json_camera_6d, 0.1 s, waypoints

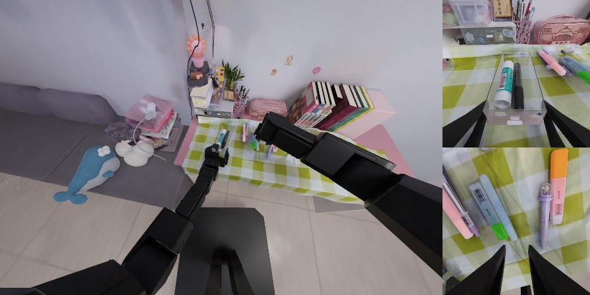R 210 -29 623, 6 42 91, 87 43 -26, 31. L -4 3 650, 30 -67 68, 95 27 -16, 71. Base. Camera 597, 0 -51 -86
{"right": {"position": [0.210, -0.029, 0.623], "rotation": [0.498, -0.798, 0.339, 0.865, 0.431, -0.256], "gripper": 0.031}, "left": {"position": [-0.004, 0.003, 0.650], "rotation": [0.080, -0.696, -0.713, 0.950, 0.270, -0.157], "gripper": 0.071}, "base": [0.000, 0.000, 0.000]}

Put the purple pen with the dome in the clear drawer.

{"right": {"position": [0.232, -0.022, 0.620], "rotation": [0.467, -0.810, 0.355, 0.884, 0.413, -0.220], "gripper": 0.031}, "left": {"position": [-0.005, 0.003, 0.650], "rotation": [0.080, -0.693, -0.716, 0.950, 0.271, -0.157], "gripper": 0.061}, "base": [0.000, 0.000, -0.001]}
